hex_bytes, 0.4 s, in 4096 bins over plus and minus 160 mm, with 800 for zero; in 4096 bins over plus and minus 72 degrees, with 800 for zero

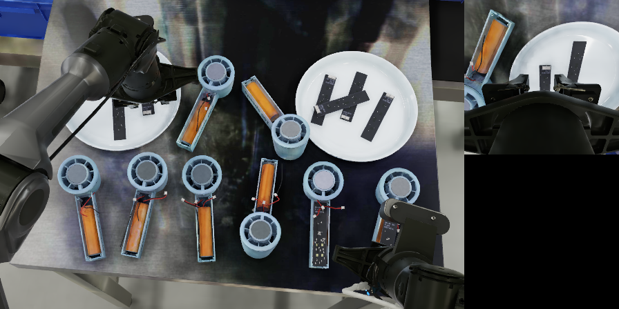R 218 789 136, 5 94 34, -96 -6 29, 19. L -125 814 398, -1 99 13, -99 1 -14, 36. Camera 859, 1 94 35, 100 -1 0

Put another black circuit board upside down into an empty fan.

7FA8037F57FA7FB804D028087F88057FF8047FD94C
